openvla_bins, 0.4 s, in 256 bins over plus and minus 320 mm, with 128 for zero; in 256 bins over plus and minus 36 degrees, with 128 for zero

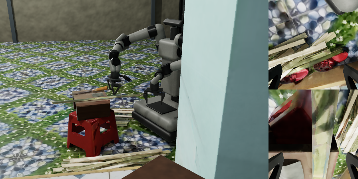R -144 8 1787, -15 94 30, 33 33 -89, 89. L 129 84 1731, 1 94 33, 98 5 -17, 89. Camera 1032, 0 -94 -34

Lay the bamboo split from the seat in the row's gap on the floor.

128 128 127 129 127 131 253 128 128 128 128 128 128 253
